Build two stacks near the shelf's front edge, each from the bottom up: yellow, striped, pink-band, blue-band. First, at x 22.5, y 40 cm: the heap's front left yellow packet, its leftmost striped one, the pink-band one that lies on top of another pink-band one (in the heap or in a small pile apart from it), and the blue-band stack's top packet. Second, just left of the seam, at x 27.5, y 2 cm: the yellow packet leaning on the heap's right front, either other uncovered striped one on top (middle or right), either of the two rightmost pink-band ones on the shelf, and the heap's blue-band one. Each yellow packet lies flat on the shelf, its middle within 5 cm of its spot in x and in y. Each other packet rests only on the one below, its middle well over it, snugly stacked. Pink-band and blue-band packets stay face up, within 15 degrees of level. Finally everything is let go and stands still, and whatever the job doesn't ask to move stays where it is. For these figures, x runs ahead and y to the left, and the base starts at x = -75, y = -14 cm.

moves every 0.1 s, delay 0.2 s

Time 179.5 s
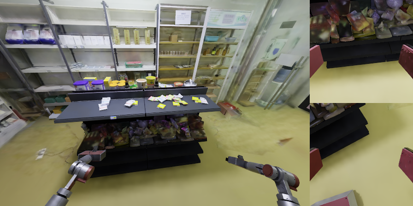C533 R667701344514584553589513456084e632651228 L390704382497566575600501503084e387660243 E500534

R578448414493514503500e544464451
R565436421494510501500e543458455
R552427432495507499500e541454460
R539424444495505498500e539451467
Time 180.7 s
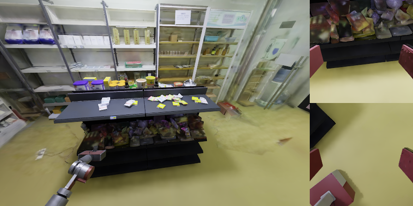C533 R707628286525591532579500438084e672605197 L390704382497566575600501503084e387660243 E500534

hold
R499502500
R499502500
R499502500
hold
B504502504
B509504508
B513506511
B516508513
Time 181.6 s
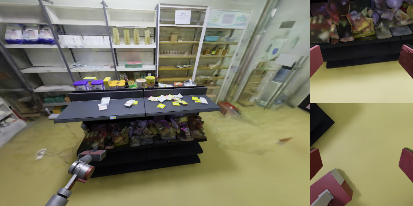C533 R707627286526591531579499439084e673602198 L390704382497566575600501503084e387660243 E500534

B517509514
B518509514
B518509515
B518508515
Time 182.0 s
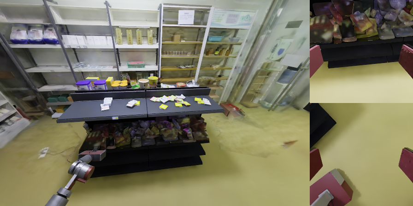C533 R709627288526591532579499439084e676602198 L391704382497566575600501503084e390660242 E500534

B518508515
B518508515
B518509515
B518509515
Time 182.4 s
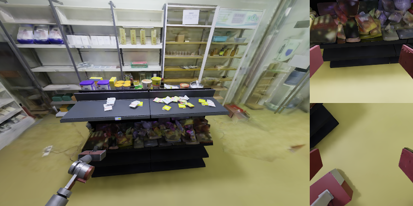C533 R710627288525591532580499440084e677603199 L391705380496566575600501504084e391661240 E500534

B518509516
B518509515
B518509515
B517509515
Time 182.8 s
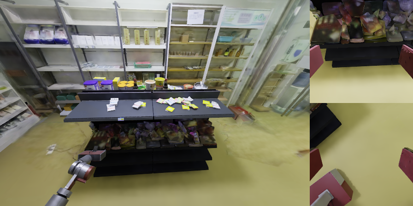C533 R709627292525591532581499441084e677603202 L389704380495566575600501505084e390661241 E500534

B517509515
B517508516
B518508516
B518508515
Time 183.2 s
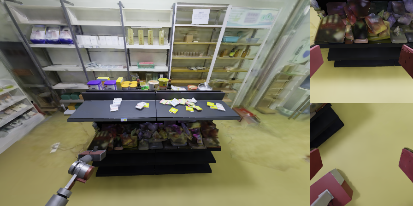C533 R709625290525591532580499440084e677601201 L391702382496566575600501504084e390659243 E500534

B518509515
B518509515
B518509515
B518509515
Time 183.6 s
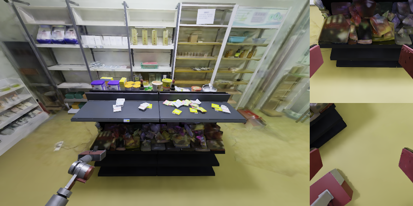C533 R710627286525591532580499440084e678603196 L392704378496566575600501504084e391661238 E500534

B518508515
B518508515
B518508515
B518509515
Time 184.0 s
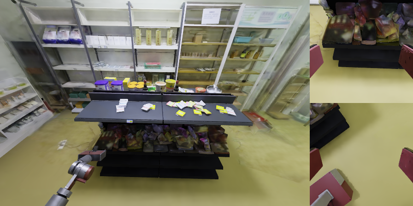C532 R707624290526591532580499439084e674600201 L389701384497566575600501504084e388658245 E500534

B518509515
B518509515
B518509515
B518508515
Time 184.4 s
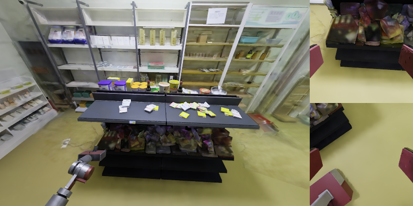C533 R707626284526591532579499439084e674602195 L390704379497566575600501503084e388660240 E500534

B518508515
B518508515
B518509515
B518509515
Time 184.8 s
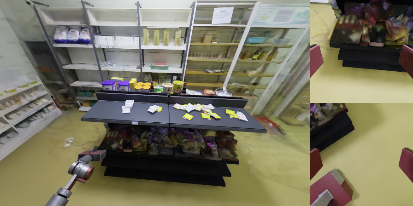C533 R710621286526591531579499439084e676596197 L393698383497566575600501503084e390654244 E500534

B518509515
B518509515
B518508516
B518508515
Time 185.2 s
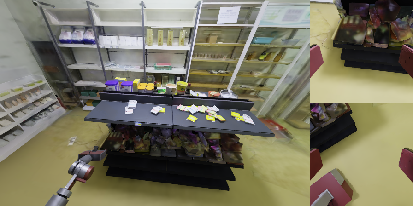C533 R708627288525591532580499440084e675602199 L390704380496566575600501504084e389660241 E500534

B518508515
B517509515
B517509515
B518509515
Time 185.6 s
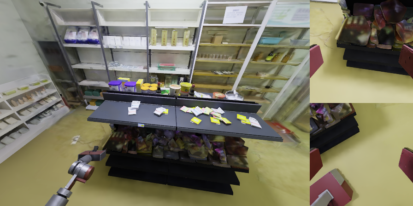C532 R706624286526591532579499439084e673599197 L389701382497566575600501503084e387657242 E500534

B518508515
B518508515
B518508515
B518509516
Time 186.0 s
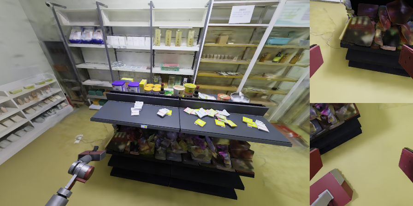C533 R710627288526591532580499439084e677603199 L392704382497566575600501504084e391660242 E500534

B518509515
B518509515
B518508515
B518508515
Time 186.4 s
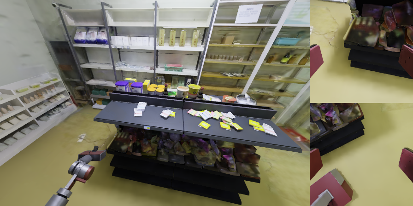C534 R711628288525591532580499440084e679604199 L392705380496566575600501504084e392662240 E500534

B518508515
B518508516
B518509516
B518509515
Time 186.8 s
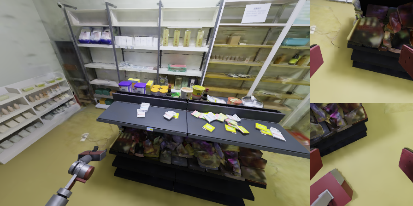C533 R710629289525591532580499440084e678605200 L392706381496566575600501504084e391663242 E500534

B518509515
B518508515
B518508515
B518508515
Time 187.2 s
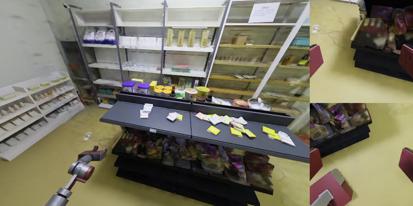C533 R708624288526591532580499439084e675599199 L391701382497566575600501504084e389657242 E500534

B518508515
B518509515
B518509515
B518509515
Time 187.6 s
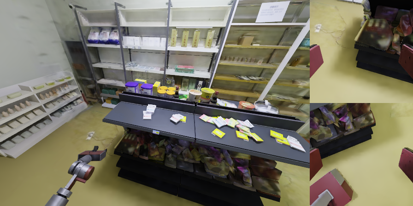C533 R709627288526591532579499439084e675603199 L391705383497566575600501503084e389661243 E500534

B518508516
B518508515
B518508515
B518508515
